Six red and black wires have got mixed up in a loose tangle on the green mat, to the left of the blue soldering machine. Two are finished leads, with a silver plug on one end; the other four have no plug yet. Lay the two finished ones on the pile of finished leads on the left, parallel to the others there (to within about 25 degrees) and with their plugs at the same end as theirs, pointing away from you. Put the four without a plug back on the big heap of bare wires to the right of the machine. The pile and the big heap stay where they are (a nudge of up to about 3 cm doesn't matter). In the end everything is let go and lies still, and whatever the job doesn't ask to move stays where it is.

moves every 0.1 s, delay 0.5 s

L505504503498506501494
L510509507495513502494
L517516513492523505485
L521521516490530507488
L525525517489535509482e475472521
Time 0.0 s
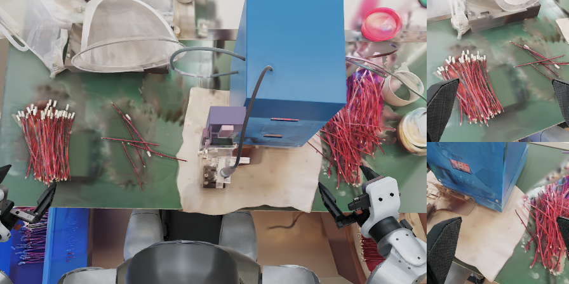C582 R568670257469560574593504536083e567661190 L430670257530558576594497465083e432666192

L526527517489536510488e476469528
L528526517490536510482
L527526518491535510487
L525527516493535512481
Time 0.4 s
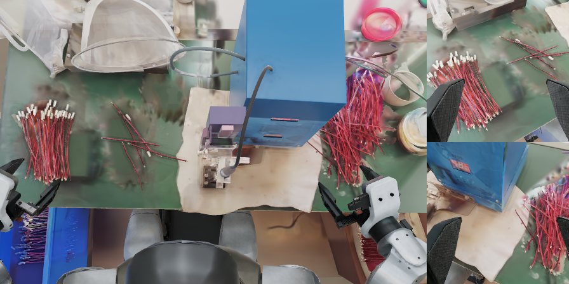C582 R568670257469560574593504536083e567661190 L434673260540564565586498449070e428663195

L524531514493535513487
L523532512494535514482e505494549
L521532512494535515488e511500549
L514529507495529514488
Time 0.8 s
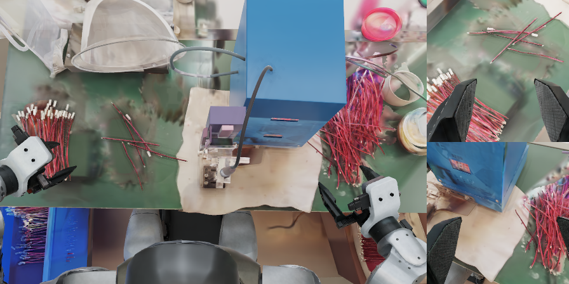C582 R568670257469560574593504536083e567661190 L443681267553577535556500417047e421654207

L510524505496523512493
L503513502499513508500
L500503503501505504500
L499497503
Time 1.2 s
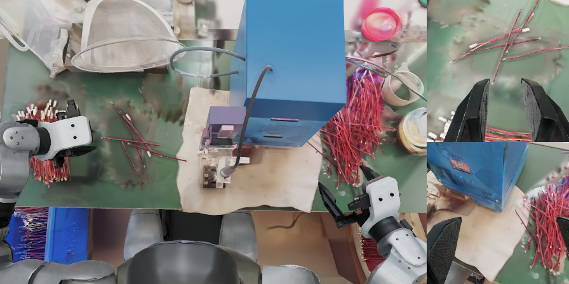C582 R568670257469560574593504536083e567661190 L453689274550586510516502401024e420651224

L500495504
L500495504
L500495504
L500495504
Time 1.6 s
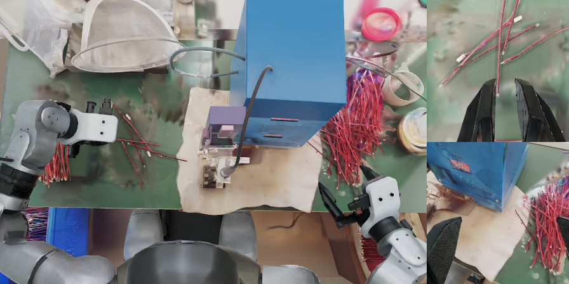C582 R568670257469560574593504536083e567661190 L457697275540591494491498400015e424652234

L500496504
L500497503
L500498501
hold
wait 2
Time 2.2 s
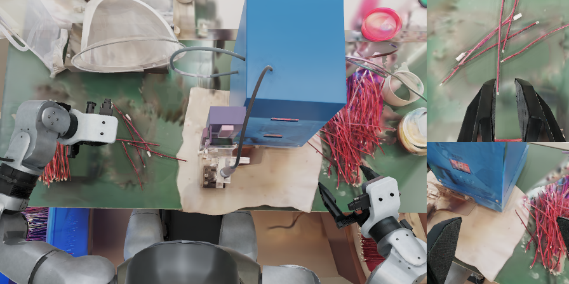C582 R568670257469560574593504536083e567661190 L456696275540592495490498400015e424652234

hold
L501512500500501500500
L501524501500502500500
L501534500499503500500
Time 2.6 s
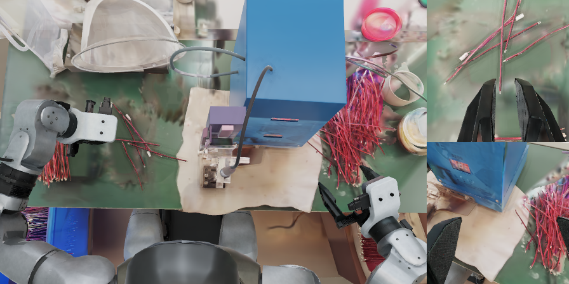C582 R568670257469560574593504536083e567661190 L456696276540592496490499400015e424652234

L500537498499503500500
L499525497e503504502
L498513498e500498501
L500504497
L503502498
